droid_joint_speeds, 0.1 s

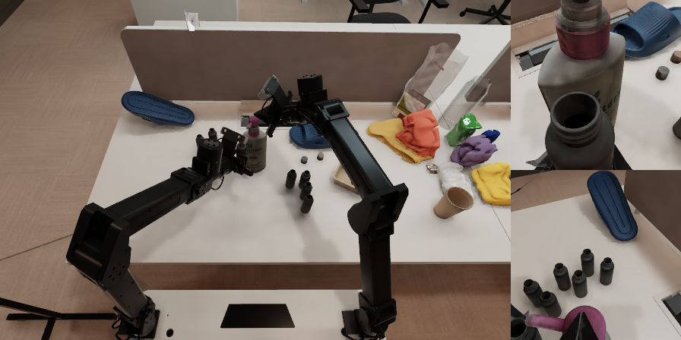R joints 20 125 132 -40 -40 -25, 513 2 278, 36 82 -44, 92 -40 0, 0. L joints -27 97 66 5 2 3, 450 53 171, 75 -47 -46, -53 -85 1, 30. Camera -85 21 863, 57 -2 -82, 0 -100 2

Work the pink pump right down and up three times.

[0.00, 0.00, 0.00, 0.00, 0.00, 0.00, 1.00, -0.02, 0.24, 0.54, -0.36, -0.05, 0.01, 1.00]
